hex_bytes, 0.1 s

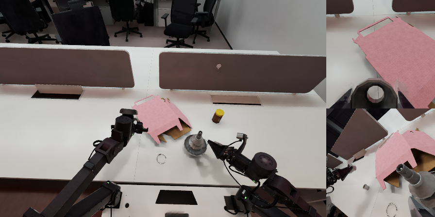R 225 563 277, -63 18 76, 59 75 31, 86. L -138 609 415, 11 52 85, 99 -1 -12, 48. Camera 817, 1 77 64, 100 -2 0

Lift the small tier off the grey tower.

76E8568517447E35C90517626CC7F68C078F772937
